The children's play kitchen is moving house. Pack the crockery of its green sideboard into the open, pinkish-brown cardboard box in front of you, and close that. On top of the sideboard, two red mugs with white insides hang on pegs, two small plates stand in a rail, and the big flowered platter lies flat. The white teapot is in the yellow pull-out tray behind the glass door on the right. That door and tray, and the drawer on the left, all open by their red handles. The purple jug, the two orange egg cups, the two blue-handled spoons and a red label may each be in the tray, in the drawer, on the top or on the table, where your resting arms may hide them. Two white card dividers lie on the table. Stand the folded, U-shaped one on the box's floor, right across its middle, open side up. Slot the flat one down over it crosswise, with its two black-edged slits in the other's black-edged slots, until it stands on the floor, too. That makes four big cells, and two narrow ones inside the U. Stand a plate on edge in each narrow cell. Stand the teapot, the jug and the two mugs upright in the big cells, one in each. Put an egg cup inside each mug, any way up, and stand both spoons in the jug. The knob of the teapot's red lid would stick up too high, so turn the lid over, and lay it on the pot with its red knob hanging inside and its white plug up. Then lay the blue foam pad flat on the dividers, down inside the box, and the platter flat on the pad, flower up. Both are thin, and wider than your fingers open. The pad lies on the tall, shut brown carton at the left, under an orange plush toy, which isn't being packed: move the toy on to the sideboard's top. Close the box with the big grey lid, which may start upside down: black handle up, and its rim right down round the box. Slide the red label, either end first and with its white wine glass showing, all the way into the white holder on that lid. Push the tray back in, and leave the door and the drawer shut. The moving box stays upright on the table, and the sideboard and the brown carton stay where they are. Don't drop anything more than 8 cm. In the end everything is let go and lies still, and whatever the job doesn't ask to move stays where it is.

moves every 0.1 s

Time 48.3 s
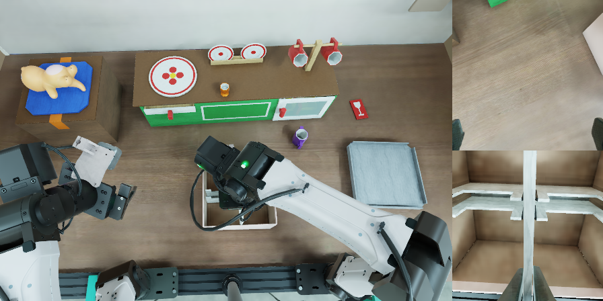C569 R512662282500600499600501506004 L444642288520587544592499462092

R499513500500504499497
R499511500
R500511499
R500511500
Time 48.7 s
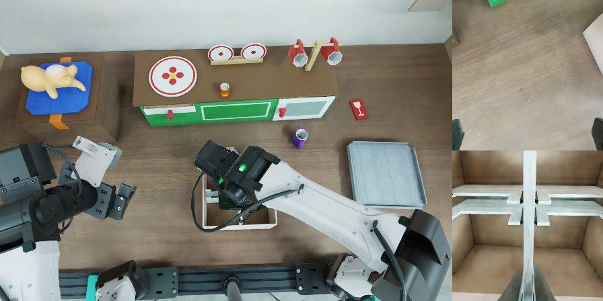C569 R512666281500600499600500504004 L444642288520587544592499462092

R500511500
R500510500
R500508500
R500505500
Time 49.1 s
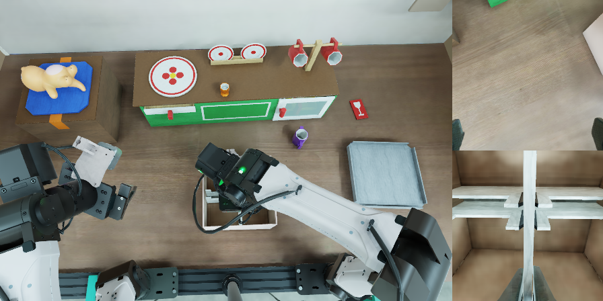C569 R512668281500600499600500504004 L444642288520587544592499462092

R500504500
R499504500
R500504500
R500503500
R500503500
hold
